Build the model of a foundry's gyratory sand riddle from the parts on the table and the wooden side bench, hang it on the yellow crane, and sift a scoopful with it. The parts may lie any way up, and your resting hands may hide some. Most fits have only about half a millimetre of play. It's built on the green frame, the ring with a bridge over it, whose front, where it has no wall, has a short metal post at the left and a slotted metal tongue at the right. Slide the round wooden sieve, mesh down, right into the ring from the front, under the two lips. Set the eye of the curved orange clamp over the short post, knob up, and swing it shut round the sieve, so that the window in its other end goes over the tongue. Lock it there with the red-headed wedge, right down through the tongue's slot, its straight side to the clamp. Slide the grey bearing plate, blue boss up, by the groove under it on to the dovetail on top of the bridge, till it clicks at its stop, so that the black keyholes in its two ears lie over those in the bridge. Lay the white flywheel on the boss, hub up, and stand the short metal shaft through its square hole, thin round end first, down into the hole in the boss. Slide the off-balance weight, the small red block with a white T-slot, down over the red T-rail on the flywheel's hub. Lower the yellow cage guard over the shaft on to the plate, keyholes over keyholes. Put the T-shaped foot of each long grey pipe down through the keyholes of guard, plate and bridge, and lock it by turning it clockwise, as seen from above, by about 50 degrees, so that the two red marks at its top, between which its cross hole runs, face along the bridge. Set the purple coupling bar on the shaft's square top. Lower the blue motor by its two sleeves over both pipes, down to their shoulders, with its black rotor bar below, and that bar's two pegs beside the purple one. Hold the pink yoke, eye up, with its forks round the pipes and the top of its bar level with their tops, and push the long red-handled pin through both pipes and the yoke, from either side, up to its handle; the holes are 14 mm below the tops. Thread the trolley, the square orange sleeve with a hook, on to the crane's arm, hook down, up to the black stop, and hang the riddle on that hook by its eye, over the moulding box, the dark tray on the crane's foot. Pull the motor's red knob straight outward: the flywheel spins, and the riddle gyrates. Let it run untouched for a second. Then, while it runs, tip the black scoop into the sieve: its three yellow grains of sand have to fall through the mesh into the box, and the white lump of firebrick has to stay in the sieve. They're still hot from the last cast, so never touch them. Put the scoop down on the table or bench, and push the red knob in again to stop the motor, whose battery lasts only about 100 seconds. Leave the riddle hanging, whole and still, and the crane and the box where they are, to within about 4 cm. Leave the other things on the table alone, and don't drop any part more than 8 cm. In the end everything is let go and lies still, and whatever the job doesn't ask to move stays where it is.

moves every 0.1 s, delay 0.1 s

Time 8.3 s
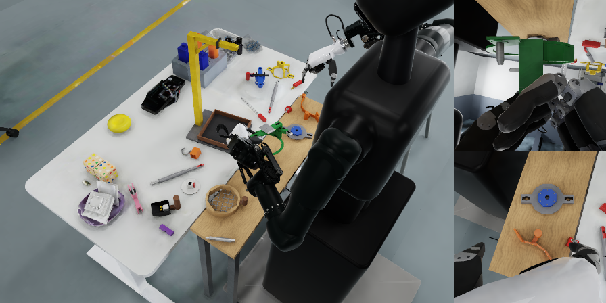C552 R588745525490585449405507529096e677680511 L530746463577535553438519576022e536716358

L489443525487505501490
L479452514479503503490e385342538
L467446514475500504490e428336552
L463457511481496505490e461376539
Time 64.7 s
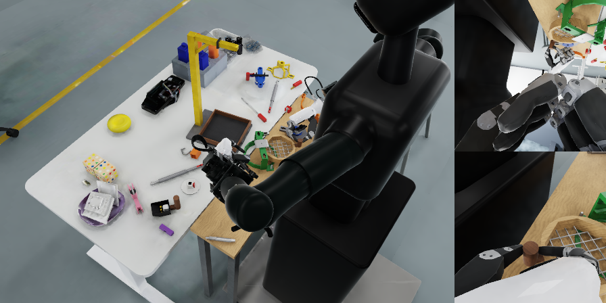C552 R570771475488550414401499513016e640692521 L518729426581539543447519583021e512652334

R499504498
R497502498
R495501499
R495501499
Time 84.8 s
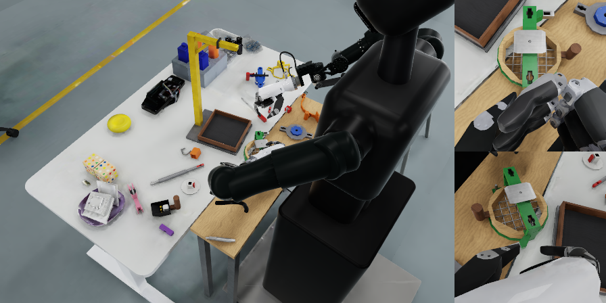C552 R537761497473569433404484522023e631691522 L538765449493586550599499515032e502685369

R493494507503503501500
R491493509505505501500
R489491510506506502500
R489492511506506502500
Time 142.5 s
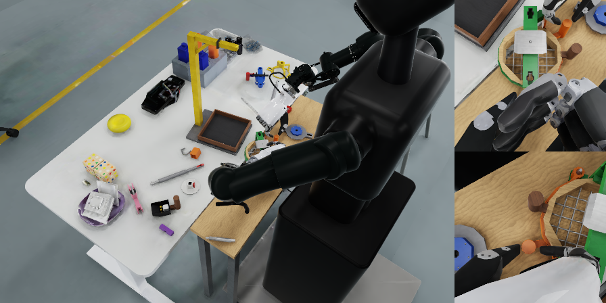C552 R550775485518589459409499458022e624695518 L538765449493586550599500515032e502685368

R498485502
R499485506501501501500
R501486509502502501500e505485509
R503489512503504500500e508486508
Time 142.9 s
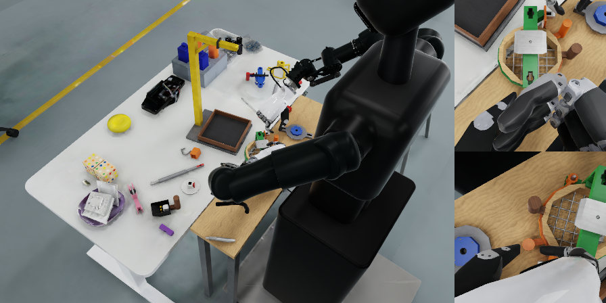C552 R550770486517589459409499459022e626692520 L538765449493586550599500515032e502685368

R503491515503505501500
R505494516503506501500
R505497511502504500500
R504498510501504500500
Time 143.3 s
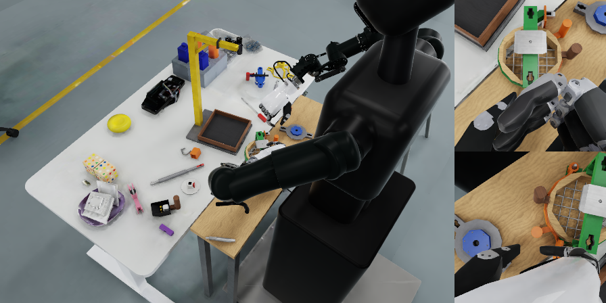C552 R551767491514591461406499465022e630689523 L538765449493586550599500515032e502685368

R505498512502505500500
R506499514503506500500
R506498515502506500500
R505499510501504500500
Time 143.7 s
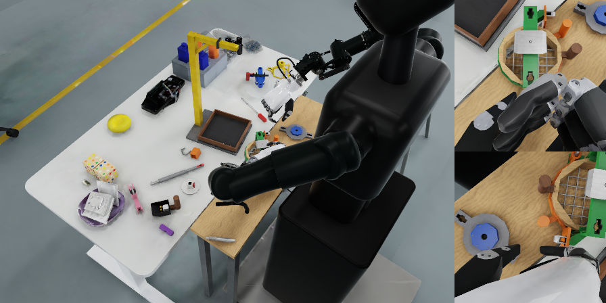C552 R553766495511592462404500472022e633687524 L538765449493586550599500515032e502685368

R505499510502505500500
R505499512502506500500
R506499514502506500500
R507500515503506500500
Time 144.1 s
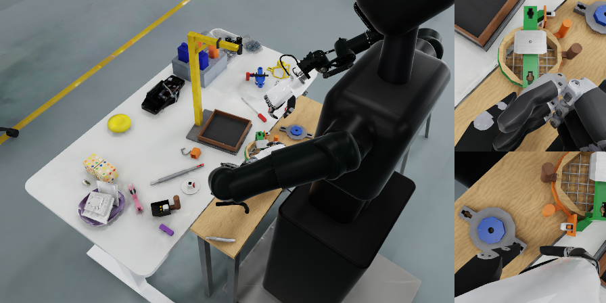C552 R555766500509593464402501479022e637686524 L538765449493586550599500515032e502685368

R507499514503506499500
R506499513502505499500
R505499513502505500505
R506500514502506500505
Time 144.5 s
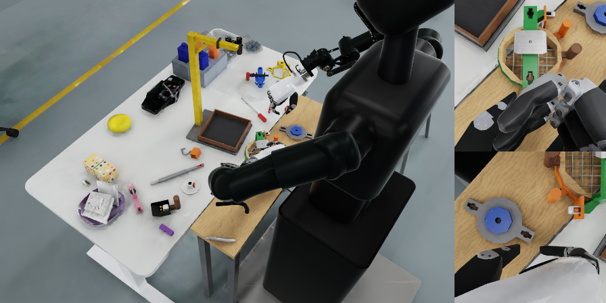C552 R557766505507594466401502487023e640685525 L538765449493586550599500515032e502685368

R506500514502506500500
R506500514503506500500
R506499514503506501500
R506499513502506500500
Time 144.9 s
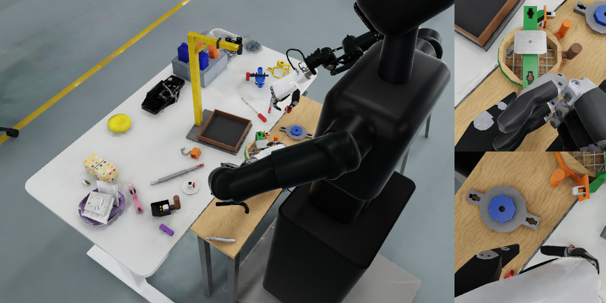C552 R559766511504595469400502495024e643684525 L538765449493586550599500515032e502685368

R506500513502506500500
R506500514502506500500
R506500514502506500500
R506500514503506500500
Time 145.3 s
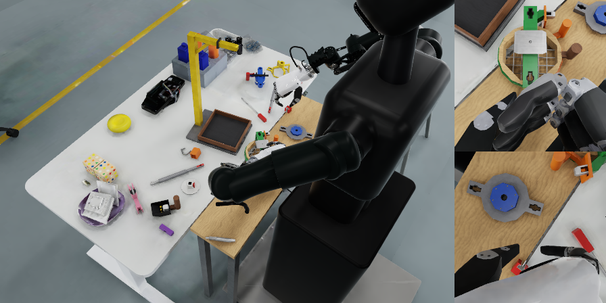C552 R561766516501596472400503504024e646683525 L538765449493586550599500515032e502685368

R506500514503506500500
R506500513502506500500
R506500513502506500500
R506501513502506500500
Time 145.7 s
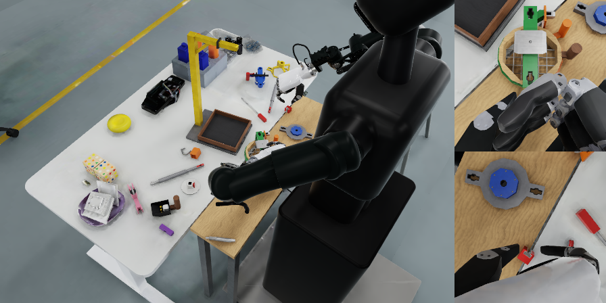C552 R564766522499597475401503513024e648682524 L538765449493586550599500515032e502685368

R506501514502506501500
R506501514503506500500
R506501515503506500500
R505500512502505500500
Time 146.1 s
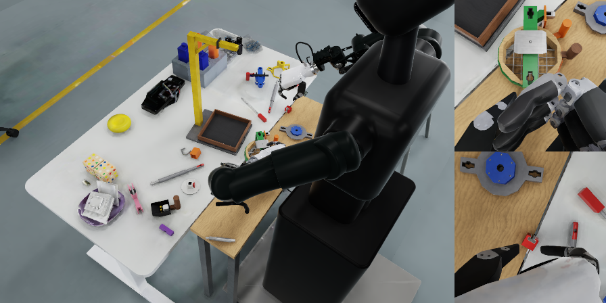C552 R566767527497598478402502521024e650682524 L538765449493586550599500515032e502685368

R506501513502506500505
R506501515502506500505
R506501514502506500500
R506501515503506500500
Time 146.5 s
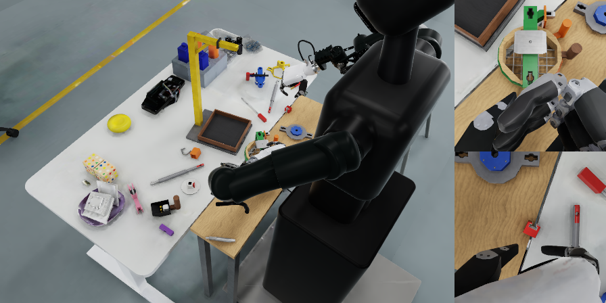C552 R568767532496598481404501529026e651682524 L538765449493586550599500515032e502685368

R506501514503506500500
R506501514503506500500
R506501514502506500500
R506502514502506500500
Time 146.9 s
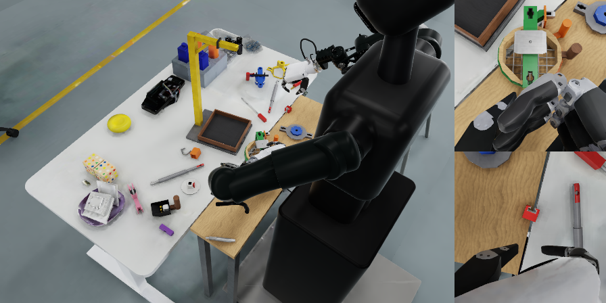C552 R570768538494599485407500537027e652682524 L538765449493586550599500515032e502685368

R506502515503506500500
R505502514503506500500
R505502513502506500500
R505502512502506500500
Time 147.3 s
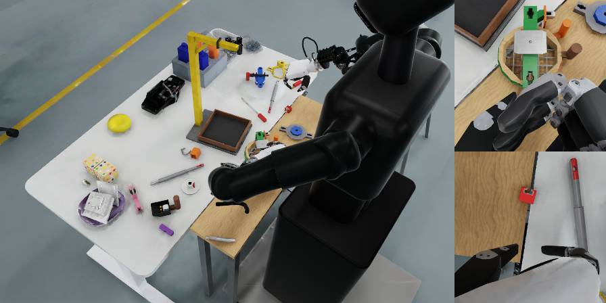C552 R573769543494599489411499545027e653683523 L538765449493586550599500515032e502685368

R505502513502506500500e503506497
R504502513502505501500e503506497
R508505512502506500500
R507504513502506500500
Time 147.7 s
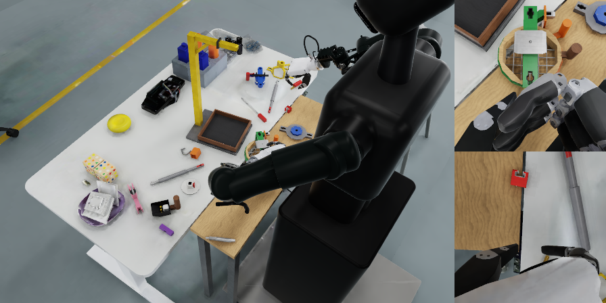C552 R575770549492599493415497552027e653684522 L538765449493586550599500515032e502685368

R505503513502506500500
R505502513502506500500
R504503512502505500500
R505503513503506500500
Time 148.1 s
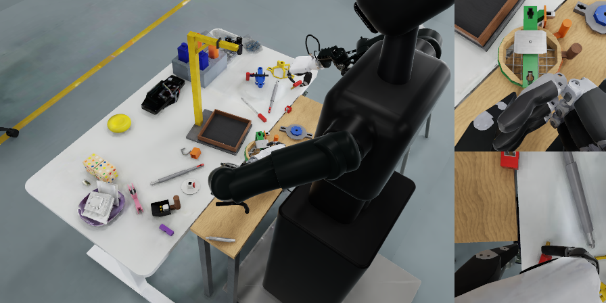C552 R577771554492600496419496559027e653685522 L538765449493586550599500515032e502685368

R505503513503506500500
R504503512502505500500
R504503512502505500500
R503502511502505500500
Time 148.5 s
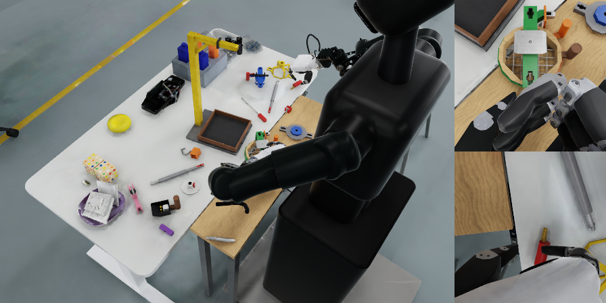C552 R579772560493600500424494565027e652687522 L538765449493586550599500515032e502685368

R503502508501504500500
R502503507501503501500
R502503507501503501500e501508496
R503503507501503500500e501509496
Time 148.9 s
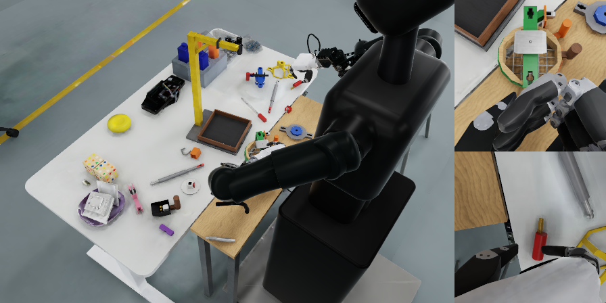C552 R580773563492600503428492569027e652688521 L538765449493586550599500515032e502685368

R505506504501503499500
R503505504501503500500
R501503505
R501502505501502500500
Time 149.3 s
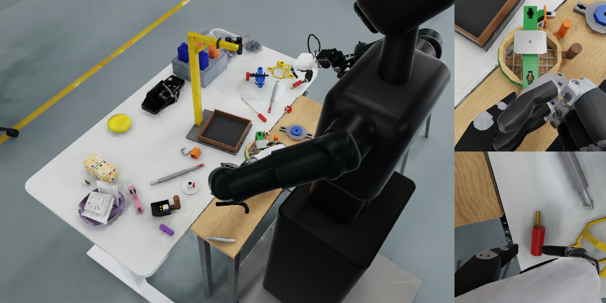C552 R582775566492600504431492572027e652691520 L538765449493586550599500515032e502685368

R501501504
R500501504501502500500
R500501505
R500501504501502500500
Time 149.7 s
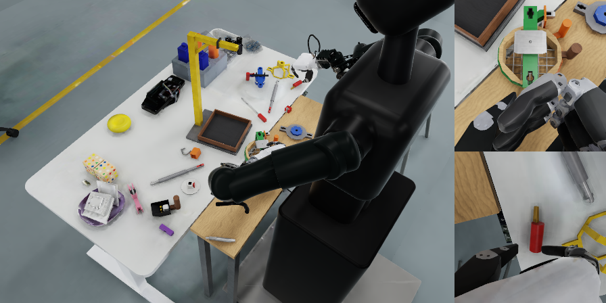C552 R583776567493600505433491574027e651692520 L538765449493586550599500515032e502685368

R500500504
R499500504501502501500
R499500505e500507496
R500501504501502501500e501507496
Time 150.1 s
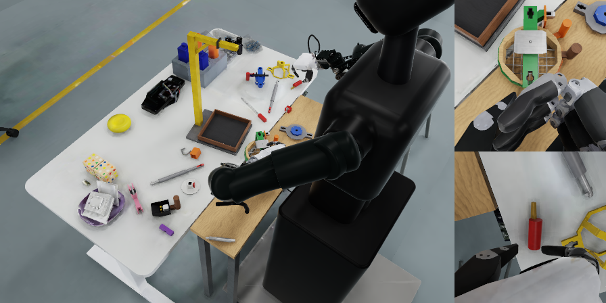C552 R583776569493599507435490575027e650693519 L538765449493586550599500515032e502685368

R504505501
R502503503500501499500
R501501503
hold
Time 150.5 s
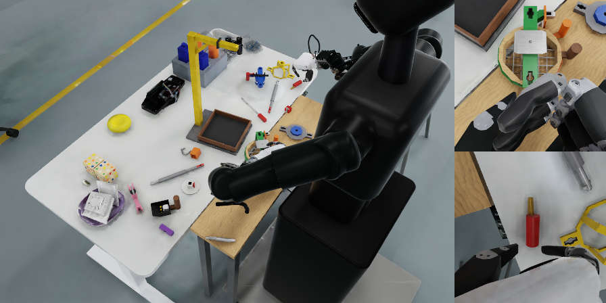C552 R584777570493600507436490576027e650695518 L538765449493586550599500515032e502685368

R498499500
R498499500
R498499501
hold
hold
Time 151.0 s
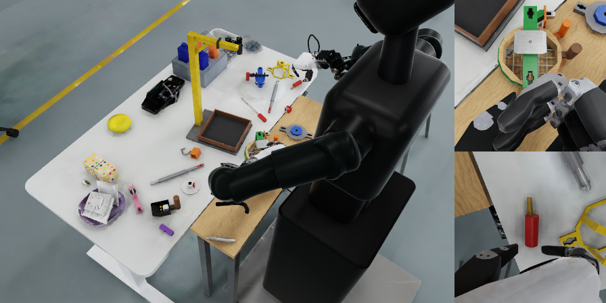C552 R584777570493600507436490576027e650695518 L538765449493586550599500515032e502685368

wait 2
R500502500
R500503500
R500504501
R500505501
